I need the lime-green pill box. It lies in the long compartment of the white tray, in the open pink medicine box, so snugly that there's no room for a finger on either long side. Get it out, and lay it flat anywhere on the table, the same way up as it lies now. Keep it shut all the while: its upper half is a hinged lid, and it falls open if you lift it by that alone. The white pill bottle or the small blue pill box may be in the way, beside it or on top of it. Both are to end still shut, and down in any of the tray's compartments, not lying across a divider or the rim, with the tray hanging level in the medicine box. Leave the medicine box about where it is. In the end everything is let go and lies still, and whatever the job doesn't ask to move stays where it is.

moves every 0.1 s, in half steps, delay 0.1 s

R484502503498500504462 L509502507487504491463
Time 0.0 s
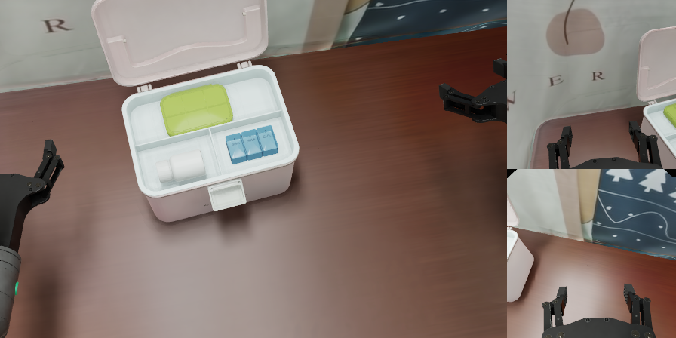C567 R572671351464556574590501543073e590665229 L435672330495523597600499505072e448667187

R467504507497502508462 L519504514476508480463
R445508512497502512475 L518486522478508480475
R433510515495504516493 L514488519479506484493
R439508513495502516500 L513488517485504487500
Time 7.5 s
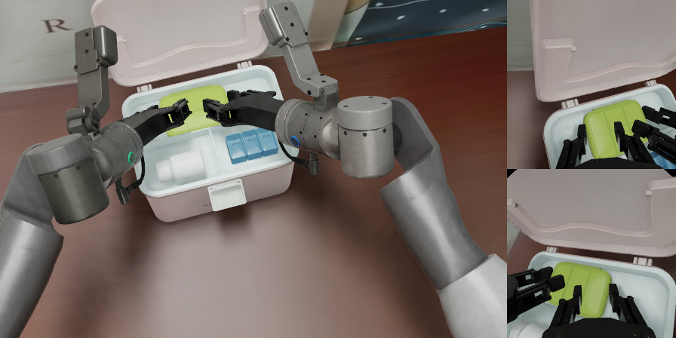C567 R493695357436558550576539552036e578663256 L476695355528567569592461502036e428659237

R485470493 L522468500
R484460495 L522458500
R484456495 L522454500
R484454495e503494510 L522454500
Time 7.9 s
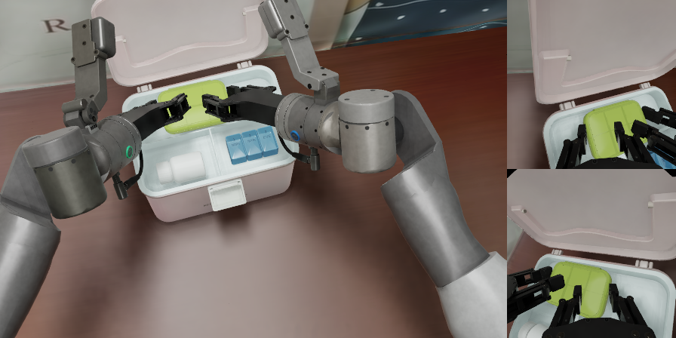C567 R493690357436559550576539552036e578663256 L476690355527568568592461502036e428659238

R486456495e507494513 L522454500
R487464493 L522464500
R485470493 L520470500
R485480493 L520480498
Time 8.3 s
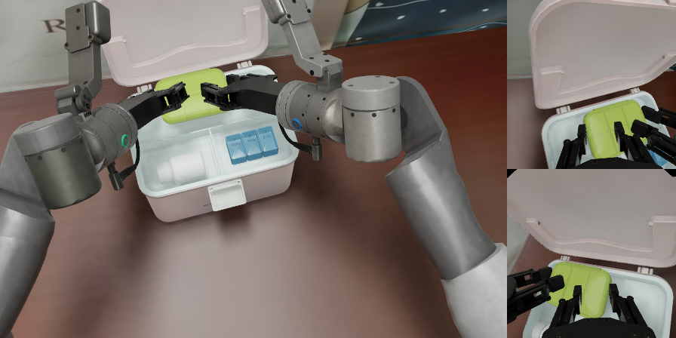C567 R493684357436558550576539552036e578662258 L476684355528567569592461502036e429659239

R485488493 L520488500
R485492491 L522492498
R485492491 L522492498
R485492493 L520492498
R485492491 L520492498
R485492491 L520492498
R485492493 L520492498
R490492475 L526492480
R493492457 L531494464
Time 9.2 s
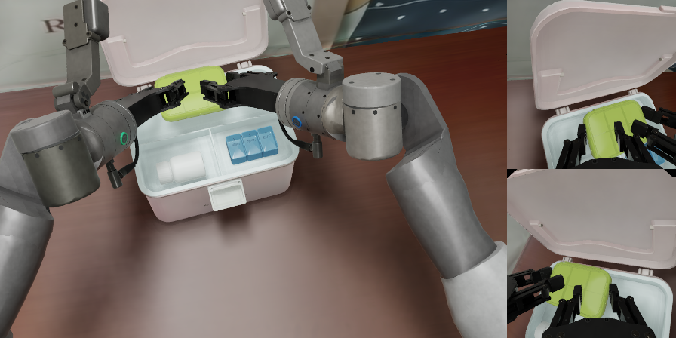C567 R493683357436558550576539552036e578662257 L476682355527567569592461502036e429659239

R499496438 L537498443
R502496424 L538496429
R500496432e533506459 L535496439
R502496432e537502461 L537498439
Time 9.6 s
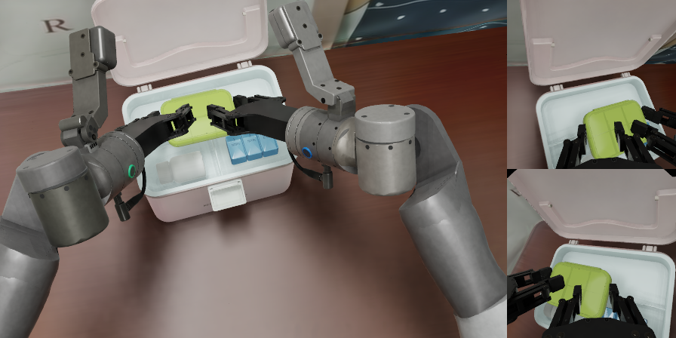C567 R496682347436558550576539551036e582665248 L479682344527567569592461502036e428662231

R502496424 L538498429
R500498426 L536500431
R502496426498496504500 L538498431
R502494422498496504500 L538496427
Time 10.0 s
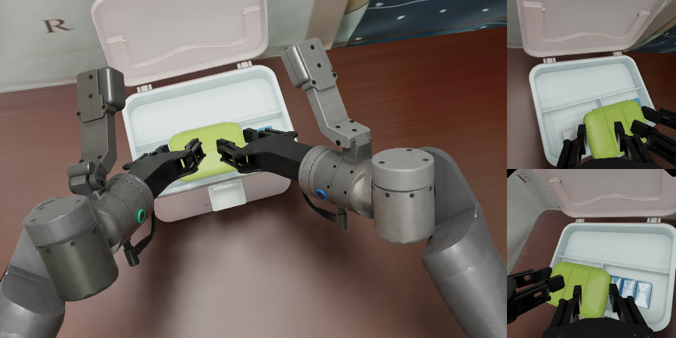C567 R500683334436558551576539552036e589665239 L482682332527567569592461502036e428664222

R502496428498496504500e544488455 L538498431
R502500426498496506500e550482456 L538502431
R503504420 L538508425
R500506424 L536510431e505502442
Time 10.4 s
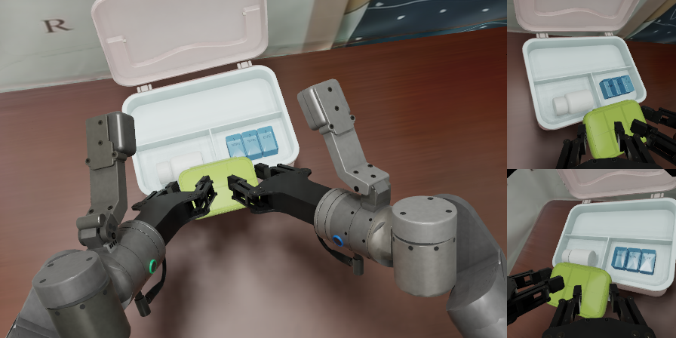C567 R503683322436558551576539552036e597662229 L486682320527566570592461502036e427664212

R497526438 L533532444e502498446
R496546448 L530552454
R494550451496496502500 L527554458498504496500
R489554467496496504500 L522560474
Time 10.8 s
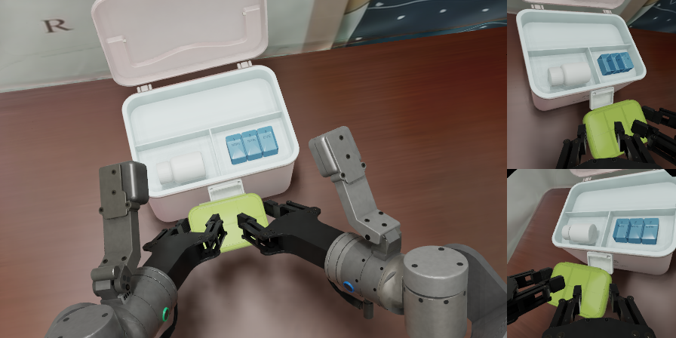C567 R506690313436558551576539552036e603659221 L489689311527566570592461501036e426663202

R486562481498496504500 L519568488498504496500
R485562483498496504500 L517564489496504496500
R483560483496496504500 L517564489496504496500
R485558485496496504500 L519562491
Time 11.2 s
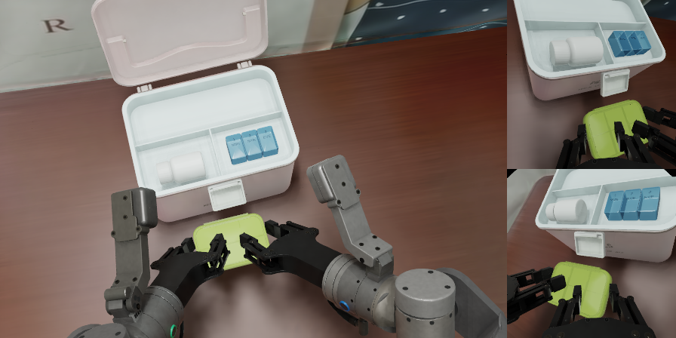C567 R506702311436558551576539552036e605658219 L489702309527566570592461501036e424662199

R483550487498496504500 L517554491
R483532489498496504500 L517534491
R483524489498496504500 L517528491
R485520491 L519524493
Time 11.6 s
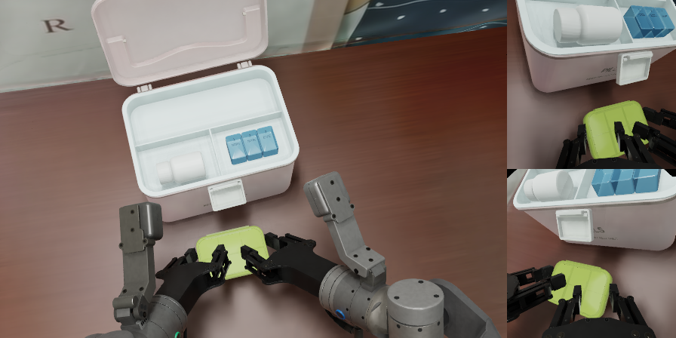C567 R506712310436558550576539552036e604658220 L489712309528566569592461501036e424662198

R485518489 L519522493
R485512491 L518518495
R485508493 L516514495e515506493
R485502493 L518504495e513506493
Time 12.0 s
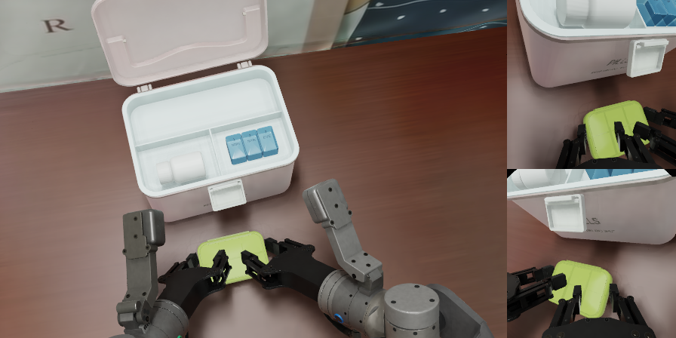C567 R506717310436558550576539552036e603659220 L489717309528567569592461501036e425662198

R485502493e489506493 L518504495
R485504493 L516506495
R487506493 L518508495
R487506493 L520508496
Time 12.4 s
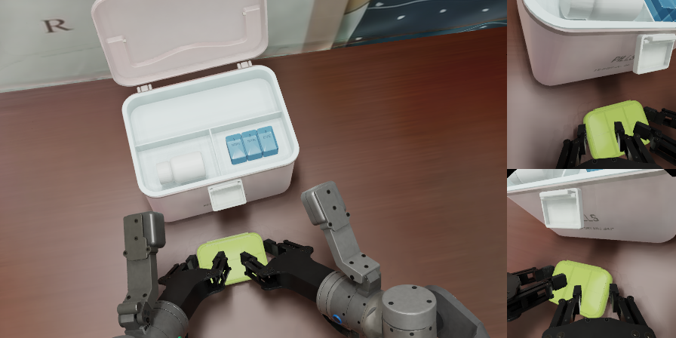C567 R506719310436558550576539552036e602659220 L489720309528567569592461501036e426663198

R487502493 L518504495
R485496493 L518498497
R485494493 L518498495
R485494491 L518496495
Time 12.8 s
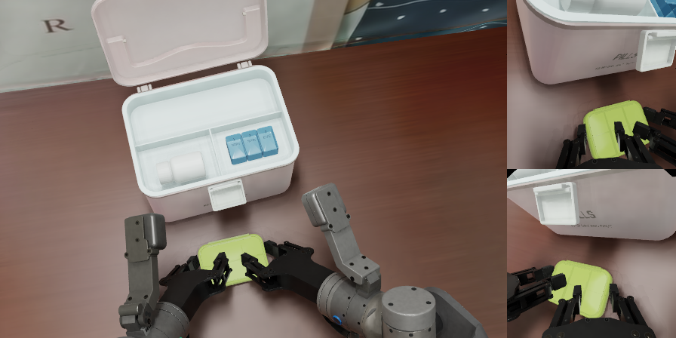C567 R506720310436558550576539552036e602659220 L489721309528566569592461501036e426663198

R485494491 L518496495
R485494493 L518498495
R485494493 L518498495
R485494491 L518498495
R485494491 L518496495
R494498496 L506500495
R504502500 L495506494
R516496503 L485502489
R527492508 L475496486
R536470507 L471472484
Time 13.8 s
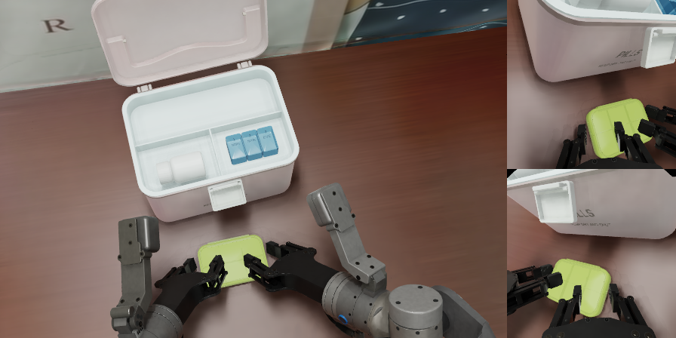C567 R508720310434557548574541553036e604658220 L487721307530566569591459500036e424661197

R536450501 L472452480
R538434499 L470438475
R542430497 L468430471
R534444499 L476444478
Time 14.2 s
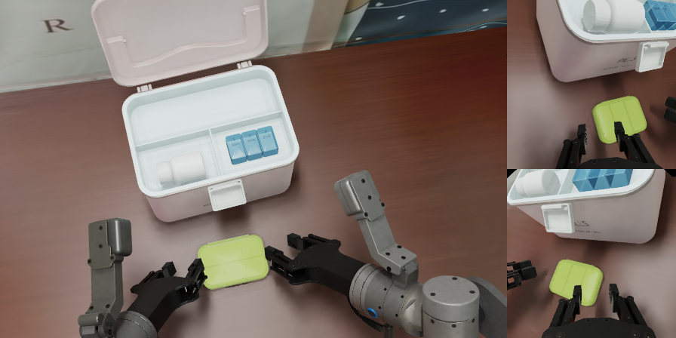C567 R515710310434557548574541553036e610654218 L481711303530566569591459500036e418657192

R524460500e513486483 L483462485
R512480499e501496486 L493482489
R504492502 L498494496e505500490
Le509504493
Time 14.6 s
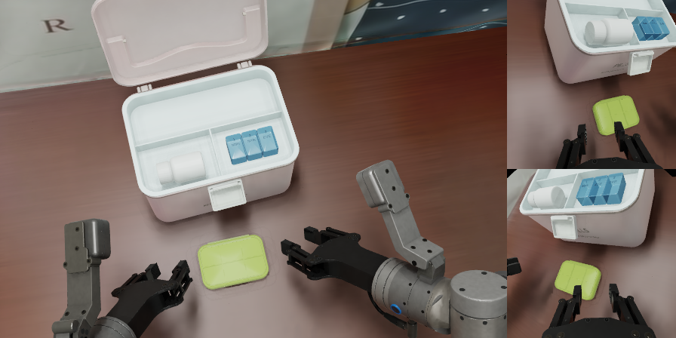C567 R519703310434557548574541553036e613651216 L477704301530566569591459500036e414653189

hold
L502500496
L504500496
hold
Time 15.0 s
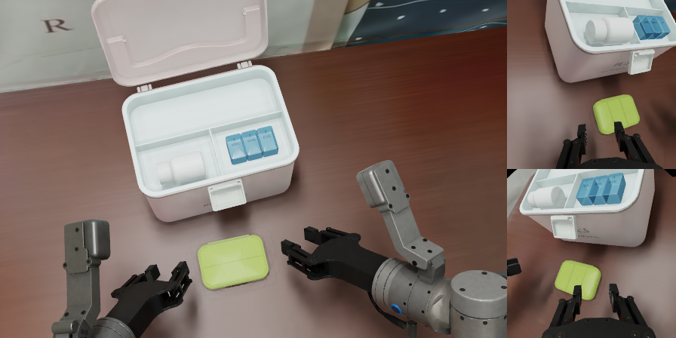C567 R519703310434557549574541553036e613651215 L477704301530566569591459500036e415653189

hold
hold
hold
hold
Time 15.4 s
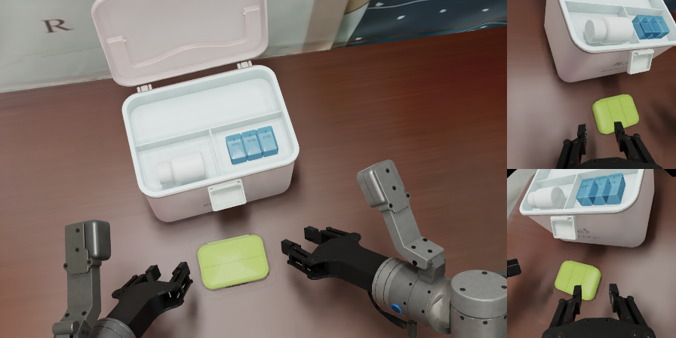C567 R519703310434557549574541553036e613651215 L478704301530566569591459500036e415653189

hold
hold
hold
hold
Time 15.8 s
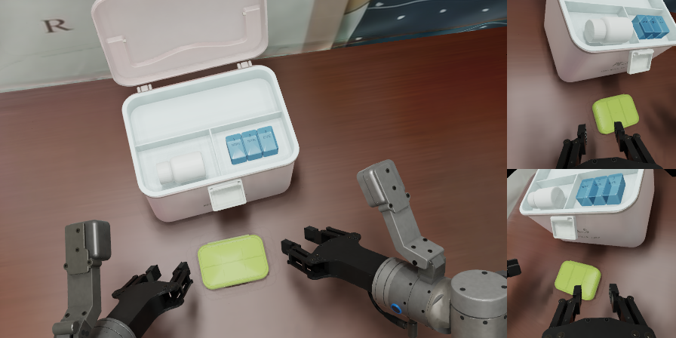C567 R519703310434557549574541553036e613651215 L478704301530566569591459500036e415653189

hold
hold
hold
hold
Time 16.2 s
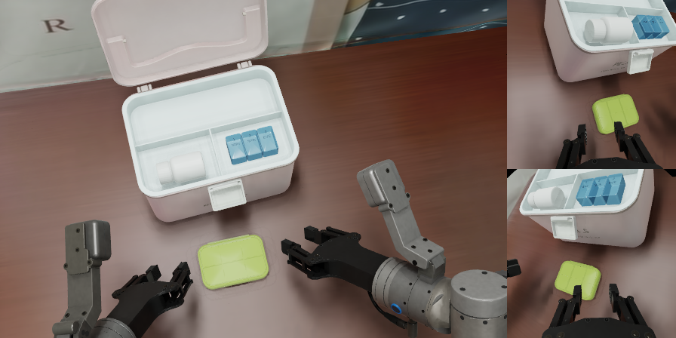C567 R519703310434557549574541553036e613651215 L478704301530566569591459500036e415653189

done
